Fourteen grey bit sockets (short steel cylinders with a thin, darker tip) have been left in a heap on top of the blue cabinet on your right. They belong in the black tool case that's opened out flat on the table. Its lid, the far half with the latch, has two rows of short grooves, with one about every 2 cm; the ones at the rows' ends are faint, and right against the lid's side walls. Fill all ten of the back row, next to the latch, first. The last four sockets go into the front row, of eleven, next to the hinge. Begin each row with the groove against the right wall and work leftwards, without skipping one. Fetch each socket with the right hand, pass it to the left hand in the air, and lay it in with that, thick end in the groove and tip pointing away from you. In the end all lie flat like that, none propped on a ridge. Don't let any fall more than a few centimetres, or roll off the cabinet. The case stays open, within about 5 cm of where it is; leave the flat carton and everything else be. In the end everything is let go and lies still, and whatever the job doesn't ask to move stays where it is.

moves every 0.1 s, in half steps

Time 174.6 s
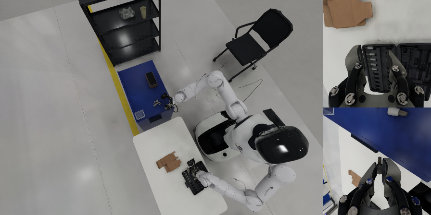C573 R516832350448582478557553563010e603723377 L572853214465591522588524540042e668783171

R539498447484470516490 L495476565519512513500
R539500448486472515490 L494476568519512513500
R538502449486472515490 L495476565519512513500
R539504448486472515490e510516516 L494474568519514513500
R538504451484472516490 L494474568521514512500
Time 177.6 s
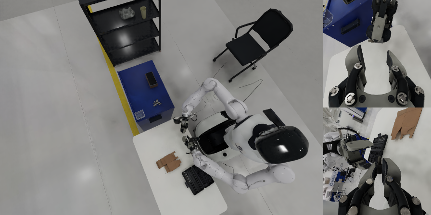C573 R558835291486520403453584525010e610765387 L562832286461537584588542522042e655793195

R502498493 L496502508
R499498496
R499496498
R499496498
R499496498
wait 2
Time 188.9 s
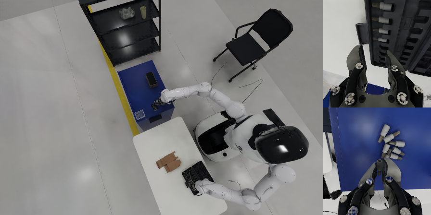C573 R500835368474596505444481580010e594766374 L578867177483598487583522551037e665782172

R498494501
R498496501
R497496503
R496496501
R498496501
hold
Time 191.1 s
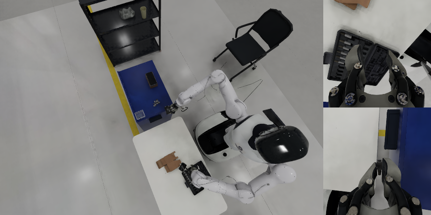C573 R520831337442571460452510587010e615740390 L573850217495596528549478584042e653780183

R541508459473504513491 L490476569525472492500
R543510460471504514491 L490476571527472491500e491492510
R543512458471502514491 L492476568527472491500e491490505
R541512461473502513491 L487474561523472492500
R540512457473504513491 L487472566525474492500
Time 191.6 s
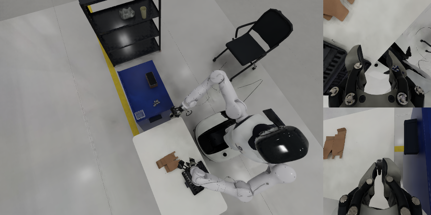C573 R528831327431549446453525584010e615741390 L571844234493588547524456586042e652780186

R542512456473504513491 L488472572527474493500
R541514454471502514491 L488474572527472493500
R542514456471502514491 L490476571527472491500
R542516456473502513491 L489474573527474491500e502516512
R540516457473502513491 L488476572525474492500e504516511
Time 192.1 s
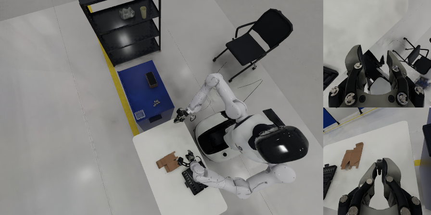C573 R537831315424522439450539577010e611751389 L568837252486576564500436577042e652785189

R540516455471504514491 L490478569523474492500
R540516455471504514491 L491480573525476494500
R543518454474502515491 L489478573525476494500
R541516454474502515491 L489482573523476492500
R541516452473504513504 L487484574523478492500
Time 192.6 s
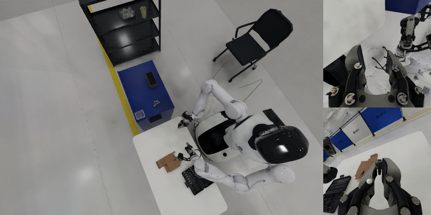C573 R546833303420494440445550567010e607769384 L565831269475563573480423560042e654792195

R526514472486502507500e508554487 L495492546515488495500
R523512475489500506490e513548489 L494496538511490496500
R522510478486502509490 L488498540511486496500
R526512470486502507491 L491498549513488495500
R514508485492502503491 L494502527508492497500
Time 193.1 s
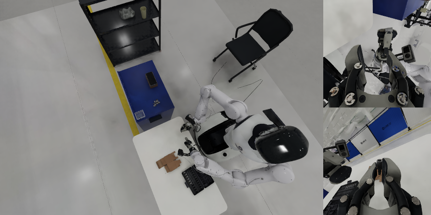C573 R552834296420482442443554562010e608782379 L563830280470556577472418549042e655796202

R511506488494502502491 L494506519503496497500
R513504487 L491510518501496497500
R514506485496500501491e518524498 L492510520
R511504488e521522499 L494512515502498499500
R510508492498500501491 L494512515
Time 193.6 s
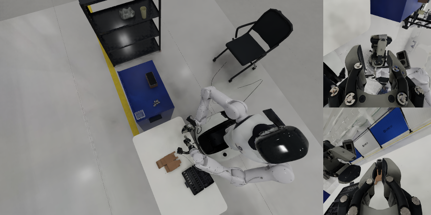C573 R554834293420478444442555560010e611786378 L561832284469555577471417547042e654796206

R510506492498500501491 L496510514501498497500
R509506490496500501491 L496508514
R509504490 L496510512502496499500
R504504494e515514499 L496508508
Re513510502 L499506504
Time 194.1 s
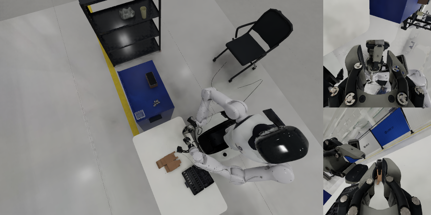C573 R556835291421476444442556559010e612789377 L561833287468555577470417546042e654797208

R501504502
R503504501
hold
hold
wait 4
L494506508499500498500
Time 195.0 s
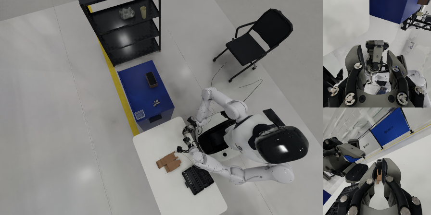C573 R556835291421476444442556559010e613789377 L561833287468555577469417546042e654797208

R500500500501500502504 L493512515499498496500
R500500500501500502490 L491512516
L494512513499500496500
L494508508
L496506508
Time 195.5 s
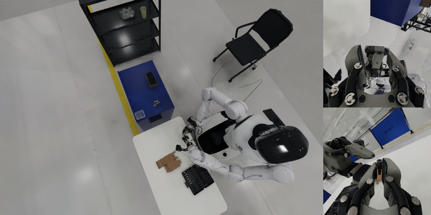C573 R556835291421476444441555559010e613789377 L559836290468556577467418546042e651795213

L497508510
L497508510
L496504508
R500500500500500500504 L496504506
R500500500500500500490 L497502503498500501479
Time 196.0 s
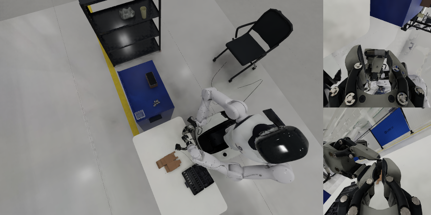C573 R556835291421476444441555559010e613789377 L558838292469556577467418546039e650795215

L500500500498500501479e496494493
L500500500500500500485
L502500499500500500490
R500500500500500500504 L500498500500500500490
L500498500500500500490
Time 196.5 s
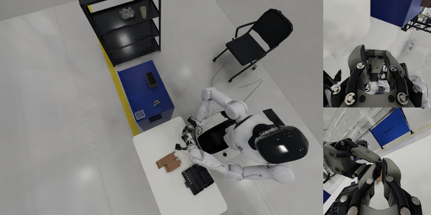C573 R556835291421476444441555559010e613789377 L558838292468556577467418546032e650794214

R500500500499500498490
hold
hold
R500502500500500500504
hold
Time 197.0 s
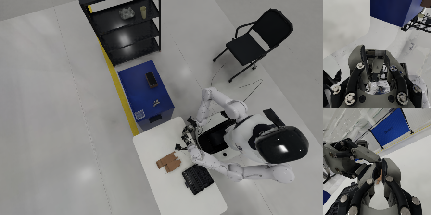C573 R556835291421476444442556559010e613789377 L558838292468556577467418546032e650794214

R500502500500500500514
R500500500500500500510
R500500500500500500507
hold
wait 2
R514504510
